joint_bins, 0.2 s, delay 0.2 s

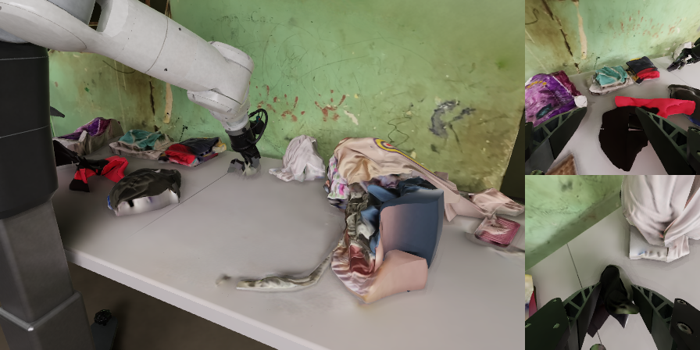R joints -29 -64 11 -58 127 12 -50, 605 -158 40, 49 -1 -87, -45 -86 -25, 45. L joints 101 -74 -141 -114 19 37 -82, 355 411 199, 76 -28 -58, -35 -94 -2, 80. Camera -315 -665 442, 82 41 -39, 45 -89 0

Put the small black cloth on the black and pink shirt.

132 137 132 109 134 128 116 0 128 128 128 128 128 128 128 255
